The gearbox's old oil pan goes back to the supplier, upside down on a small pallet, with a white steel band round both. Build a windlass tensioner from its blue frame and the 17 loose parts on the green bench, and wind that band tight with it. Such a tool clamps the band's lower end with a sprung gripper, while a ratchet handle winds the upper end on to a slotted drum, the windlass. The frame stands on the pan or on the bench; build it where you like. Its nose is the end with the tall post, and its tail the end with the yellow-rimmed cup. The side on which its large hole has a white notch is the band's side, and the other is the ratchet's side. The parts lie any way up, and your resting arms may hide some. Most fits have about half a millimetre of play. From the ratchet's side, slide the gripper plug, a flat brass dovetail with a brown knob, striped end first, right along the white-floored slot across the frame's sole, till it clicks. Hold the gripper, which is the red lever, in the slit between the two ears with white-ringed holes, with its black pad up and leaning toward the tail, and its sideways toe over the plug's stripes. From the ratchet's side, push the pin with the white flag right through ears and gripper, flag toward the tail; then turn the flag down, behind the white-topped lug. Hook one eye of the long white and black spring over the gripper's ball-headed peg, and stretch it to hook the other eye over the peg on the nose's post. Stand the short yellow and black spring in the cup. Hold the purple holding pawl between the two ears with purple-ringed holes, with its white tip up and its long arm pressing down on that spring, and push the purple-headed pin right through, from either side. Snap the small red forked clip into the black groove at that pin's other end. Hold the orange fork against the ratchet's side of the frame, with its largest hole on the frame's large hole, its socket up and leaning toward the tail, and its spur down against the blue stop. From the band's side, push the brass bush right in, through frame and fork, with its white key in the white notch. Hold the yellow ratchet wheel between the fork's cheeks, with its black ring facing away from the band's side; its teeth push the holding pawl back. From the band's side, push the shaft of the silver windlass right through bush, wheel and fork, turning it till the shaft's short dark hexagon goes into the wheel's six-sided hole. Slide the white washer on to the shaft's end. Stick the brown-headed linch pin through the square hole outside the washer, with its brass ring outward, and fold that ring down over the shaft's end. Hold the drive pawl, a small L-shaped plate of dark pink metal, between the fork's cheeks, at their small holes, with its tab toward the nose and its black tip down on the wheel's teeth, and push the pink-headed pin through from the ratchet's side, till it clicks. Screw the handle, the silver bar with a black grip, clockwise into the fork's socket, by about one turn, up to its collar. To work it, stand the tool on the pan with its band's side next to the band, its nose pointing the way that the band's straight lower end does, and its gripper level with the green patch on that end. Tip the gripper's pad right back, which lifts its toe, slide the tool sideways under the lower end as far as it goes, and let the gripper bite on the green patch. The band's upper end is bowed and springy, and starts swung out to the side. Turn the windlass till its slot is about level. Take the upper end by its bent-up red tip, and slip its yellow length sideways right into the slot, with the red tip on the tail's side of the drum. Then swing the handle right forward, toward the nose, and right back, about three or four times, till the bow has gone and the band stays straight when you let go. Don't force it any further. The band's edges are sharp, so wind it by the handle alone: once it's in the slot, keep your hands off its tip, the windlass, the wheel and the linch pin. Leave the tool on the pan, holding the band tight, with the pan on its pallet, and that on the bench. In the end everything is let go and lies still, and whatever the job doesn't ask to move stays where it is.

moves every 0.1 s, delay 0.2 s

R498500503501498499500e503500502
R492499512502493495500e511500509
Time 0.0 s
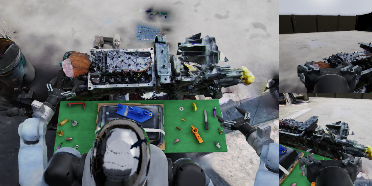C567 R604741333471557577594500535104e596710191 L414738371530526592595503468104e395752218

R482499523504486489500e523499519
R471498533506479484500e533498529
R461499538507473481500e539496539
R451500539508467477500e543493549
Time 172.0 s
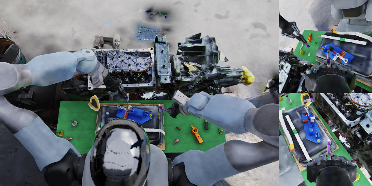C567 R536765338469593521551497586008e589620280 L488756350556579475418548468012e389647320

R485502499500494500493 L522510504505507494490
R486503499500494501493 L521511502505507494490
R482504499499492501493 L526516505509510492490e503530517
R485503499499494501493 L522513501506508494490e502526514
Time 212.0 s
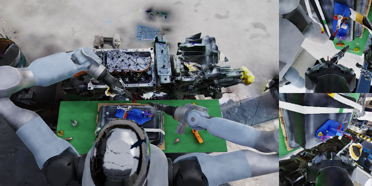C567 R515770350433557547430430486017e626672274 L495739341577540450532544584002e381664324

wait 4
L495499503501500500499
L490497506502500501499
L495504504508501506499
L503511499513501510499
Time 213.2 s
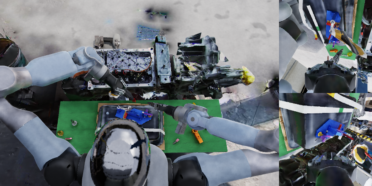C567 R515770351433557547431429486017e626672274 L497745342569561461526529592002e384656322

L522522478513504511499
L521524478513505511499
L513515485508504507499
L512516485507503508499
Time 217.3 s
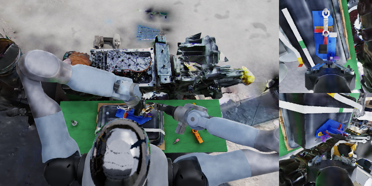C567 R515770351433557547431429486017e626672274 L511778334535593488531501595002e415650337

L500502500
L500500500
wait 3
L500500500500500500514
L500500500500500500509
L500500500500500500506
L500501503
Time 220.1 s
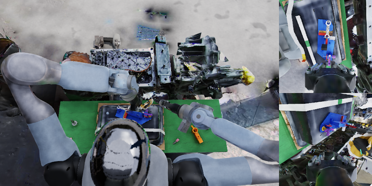C567 R526771355440561551433427509033e629680262 L504762337529595491519504598029e411638327

R516500503494508503500 L483477512500484507500e510469473
R520500504494509503500 L482473514501482506500e512463465
R518498504495509503500 L479475516502481506500
R518496505496509504500e494524479 L477480512501480504500
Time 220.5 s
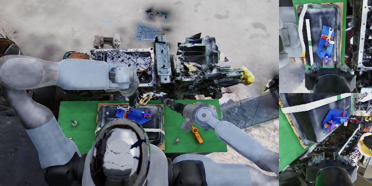C567 R532772355444565551436427522033e629692251 L499753341522597496498505600033e414627317

R518501501494508503500e496506487 L477483508500480503500e505475466
R519505498493509503500 L475486504499481502500e510473463
R518503498494509504500 L474488505500481502500
R517503497494508504500 L474492503499480501500
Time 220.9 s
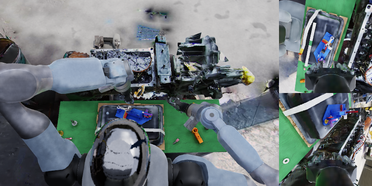C567 R540772356447566554443426536033e626707240 L490746344519598500470506595033e415618306

R517504496493508504500e494508487 L474494500498480500500e504485471
R517503495493508504500 L473496498497480499500e505486471
R517504495494508505500 L472498498497481499500
R517504495494508505500 L473500497497481498500
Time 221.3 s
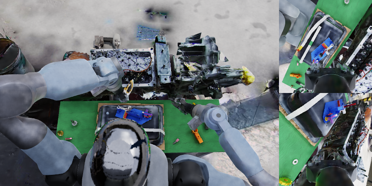C567 R546773354450568553452427549033e624712234 L481743344519598502444509582033e416612295

R516505493493508505500 L475501496496480498500
R515504492494508505500 L475503495496480498500e499494481
R515505492494508505500 L474504494496481498500e499495483
R514505491494508505500 L473505493495481497500
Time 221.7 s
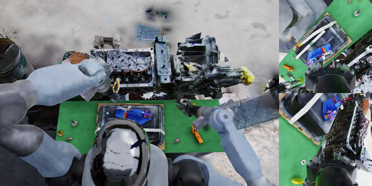C567 R553774352450569552464429560033e621715228 L471744342522598502424516563033e415610287

R514505492494508505500 L474506493495480497500
R513505490494508506500 L475507493495480497500
R513505490494508506500 L475508492495481497500
R512506490494508506500 L475509491494481496500
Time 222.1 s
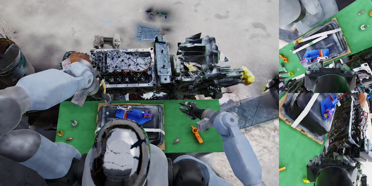C567 R558776348451570551477432570033e618718222 L462746339525597502411523539033e413609282

R511505490494507506500 L476510491494481496500
R511505489494507507500 L476511491494481497500
R511505489495508507500 L476511491494481497500
R511506488495508507500 L476511491494480497500
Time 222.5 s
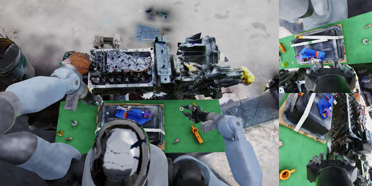C567 R562778344449570550490437577033e614719217 L453750336530595501405530512033e410610280

R509506488494507507500 L476512490494480496500
R510506488495507507500 L477512490494481496500
R509505488495508507500 L477512490493481496500
R508506487495508508500 L477513490493481497500
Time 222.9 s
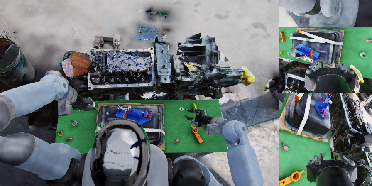C567 R566780340448568551505443582033e610721211 L444754332535594502408535483033e407610279

R508505488496507508500 L477515490493480497500
R509506488496507508500 L478515489493481496500
R508506488496507507500 L478515489493481496500e483508503
R507506487496507508500 L478515490493480496500
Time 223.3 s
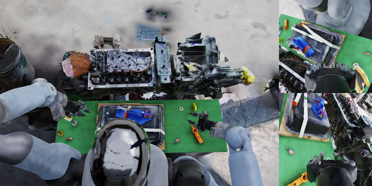C567 R569781335445565552520450584033e606722206 L435760328540592503418537457033e403612280

R507506487496507508500 L477514492494481496500
R508506488497507508500 L477515492494481497500
R507505488497507508500 L478515492494480496500
R507506487497507508500 L478515491493481496500e482511502
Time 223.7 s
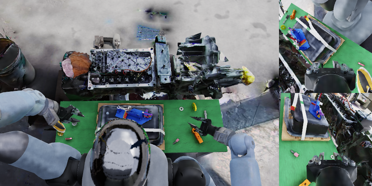C567 R571783331443562555534457584033e601723201 L427765324544590506435537433033e397616282

R507506488498508508500 L477516492493481496500
R507507488498508509500 L478515492494481496500
R506507488498507509500e489498490 L478515491494480496500
R507508487498507508500 L479515491494480496500
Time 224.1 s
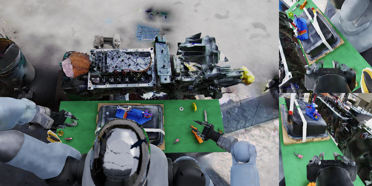C567 R574785326442556559548465581033e596723196 L419771321548587511458533416033e390620283

R507508487498508508500 L479516492494481496500e478515496
R507508487499508509500 L479516492494481495500e475517492
R507508487500508509500 L479515494496481495500
R508509487499508508500 L478515494496481496500
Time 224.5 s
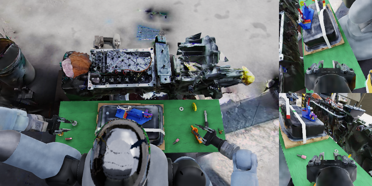C567 R577787322442551564560473576033e591723192 L412777317550585517485528405033e384626284

R507509487499508508500 L479515493495480495500
R507509487500507508500 L480515492495481495500e480517489
R508510486501508508500 L479516492495481495500e478518484
R509511487501509508500 L480515496497481495500
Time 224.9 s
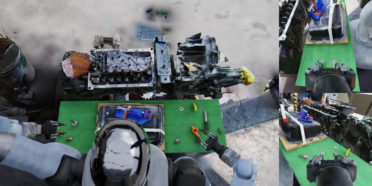C567 R580790317444544570570481568033e585724189 L405783314551583525513521403033e376632282

R509511486500508508500 L480514495497481495500
R509511486501508508500 L481514494497481494500
R510512486502509507500 L480515493497481494500e482519483
R509514485502509507500 L480516494497481494500e481520477
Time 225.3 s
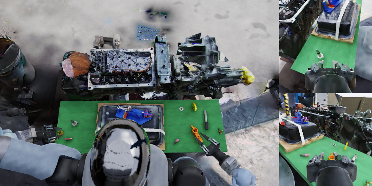C567 R584794312448537577580488559033e579726186 L398788313550579535540515410033e369639278

R510513486502509507500 L481514497498481494500
R510514486502509507500 L482513497499481494500
R510515485502509506500 L482514495499481494500
R507515490502507505500 L483514495499482493500e486520482
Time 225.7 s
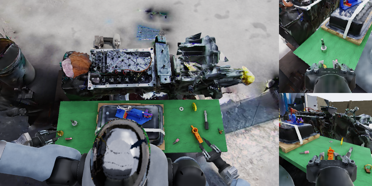C567 R588799306455530584588495548033e573729185 L391794312546576546564508424033e363647272

R504514495501505503500e486515503 L484513495499484494500e488519478
R502509499501503502500e488513503 L488508500501488496500
R501506500 L495507501501494498500
R501505502 L498508501
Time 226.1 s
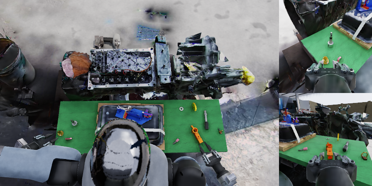C567 R590804303461526588591499541033e569732185 L386799310541572556580501440033e359654268

R499504502 L499508502e496508485
R498504501500501500500 L498507502e496507482
R499503501e494506502 L499505504501498500500
R498503501 L499505502
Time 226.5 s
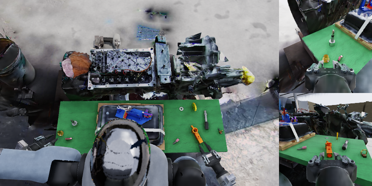C567 R591806304462526589592499540033e567734185 L386802310541572556581500441033e357657265

R499502502501500501500 L499506500
R500503501 L498506501e498506489
R499502501 L498504501e498504486
L499501502
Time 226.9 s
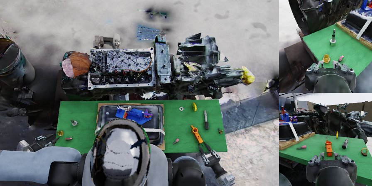C567 R591807304462526589592500539033e566736186 L386804311540572557582501442033e356659263

hold
hold
hold
hold
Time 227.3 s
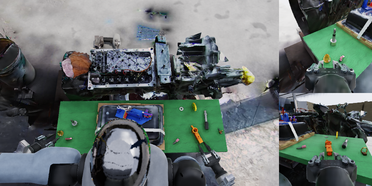C567 R591807304462525589592500539033e566736186 L386804311540572557582501442033e356660260

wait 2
R499501505 L502501505
R498502509501499500500 L504501509499501499500
R499502511 L506500512
R500502507 L502499510
R500502505500499499500 L502500507e499504491
R499502504 L502502506501501500500e498505490
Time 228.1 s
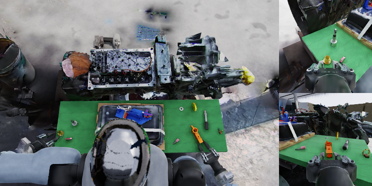C567 R590807307461524589592500540033e567738188 L387805314541572556581499442033e355661259

R499501505 L503502506
R499501504 L502502504
R499501505 L502502503
R498501506 L502503504
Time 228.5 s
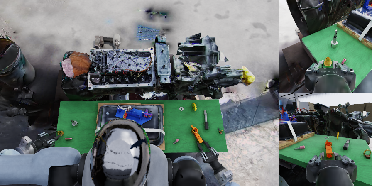C567 R589808309461525589591499541033e567739189 L388806316541572556581500441033e355663257

R498500505 L502503504
R499500503 L501501503e499503493
L500499502e500501493
R500500501500500500466 L499499502500500500467
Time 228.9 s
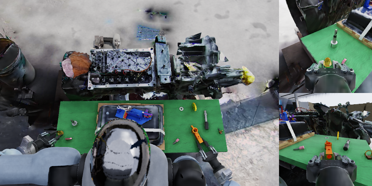C567 R589808310460525589591499541033e567740189 L389807317541572556581500441033e354664257

R500500500500500500466 L499499500500500500467
R500500500500500500477 L499499501500499500478
R500500500500500500479 L499499501500499500481
R500500500500500500479 L499499501501500500480
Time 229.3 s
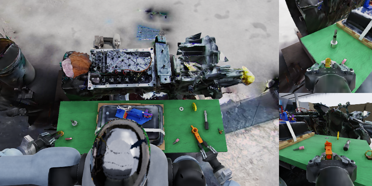C567 R589808310460524589591499541022e567740189 L389807317542572556580500441021e354665256

R500500500500500500479 L499499501501500500480
hold
hold
hold
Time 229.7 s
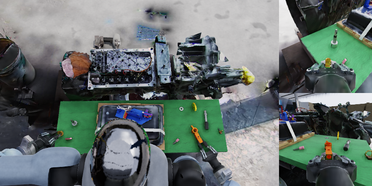C567 R589808310460524589591499541022e567739189 L389807317541572556580500441021e354664256

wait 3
R500491500 L500497500
R500482500 L500494500
R496471504499498501490 L500492500
R490466507498495503490 L501492501
R490470508499494502490 L502494501
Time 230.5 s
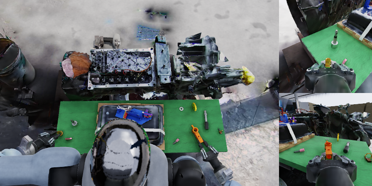C567 R588803311460525588591501542022e569737188 L388805317541571556581500441021e355663255

R487472509498493502490 L502494501e502496489
R483471511497491504490 L502494501e502496488
R481467513497490504490 L501493501500501501490
R488480508499494502490 L501496500
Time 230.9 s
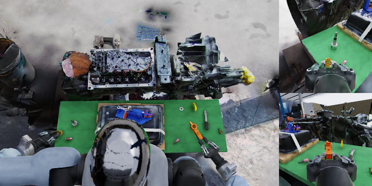C567 R583792314450526582586507550022e573732186 L388803317541571557581500441021e356662253

R488480508499494501490 L501495501
R484475510498492502490 L502494502501501500490
R481467514499489501490 L502492502501501501490
R488480508499493501490 L502494502e502498490
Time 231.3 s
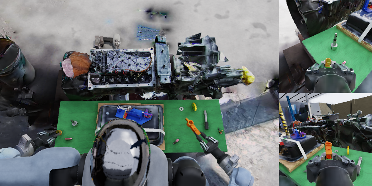C567 R577782318441527576580511558022e580728188 L388802317541572556580501440021e356660251

R488480509499494500490 L501494502501501501490e502499488
R484475511499492501490 L502494502
R480467514500489501490 L502493501501501501490
R488480509500493500490 L502496500
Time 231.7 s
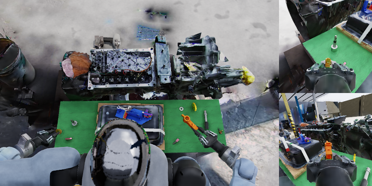C567 R571773322433527569573514567022e587726191 L388799318541572557580503439021e357659249

R488480509501494499490 L501496503501502501490
R485475511500492499490 L501496505501503502490
R480467515501489499490e529490520 L501496505502503502490
R488479510501493499490e520491514 L502497503e501502491
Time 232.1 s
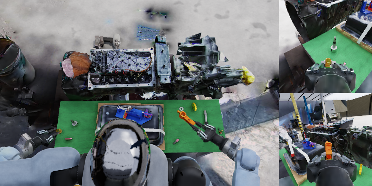C567 R566765326426528561566514574022e595724196 L388798319541572556578505438021e358658247

R488482509501493498490 L502497503501502501490e501502491
R484476512501491498490 L502497504502503502490
R480468515503488498490 L502497505502504503490
R488480509502493498490 L502497504501502502490
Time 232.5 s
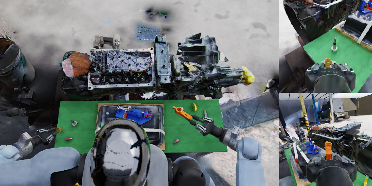C567 R560756331419529552557512581022e604721203 L389797320541572556576508435021e358659245

R488482509502493497490 L502497505502502502490
R483477511503490496490 L501497505502503502490
R479470514505488496490 L502497506502503502490
R479471514505488495490e527480536 L502497506503504503490
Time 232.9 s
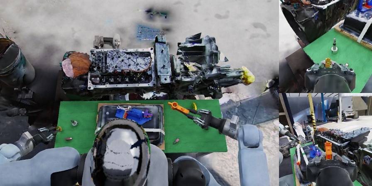C567 R554747335415531542546507588022e612718213 L389797321541572557573512433021e358659245

R478473514506487494490e528475540 L502498507503504503490
R482478512506489494490 L503498507502503502490e500503494
R482479513506488493490 L503498507502504503490e500504494
R479478514508487492490 L503497507503505503490
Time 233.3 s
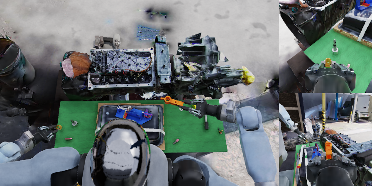C567 R545737340411535530531497595022e622710228 L389796324541572557569517430021e358659244

R487485510506492495490 L502498505502503502490
R488489508506492494490 L501498507502503502490
R484487510508488491490 L502498508503504504490
R480484511511486489490 L502498510503505504490
